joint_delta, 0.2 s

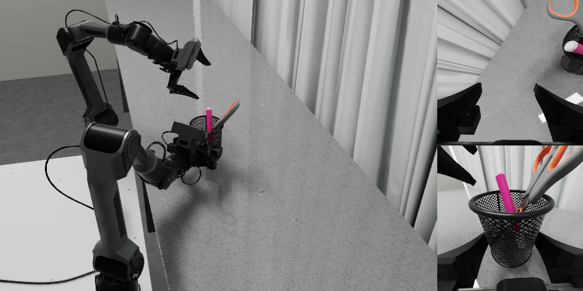R joints 55 89 -31 13 -43 -9, 268 10 87, 67 71 -21, 72 -69 -4, 83. L joints -49 69 -71 41 66 -4, 292 168 216, 75 5 -66, -52 -57 -63, 99. Camera 26 -1061 808, 21 81 -55, 97 -26 0

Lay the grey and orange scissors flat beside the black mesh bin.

R539502554557450471459 L482533455457519437501
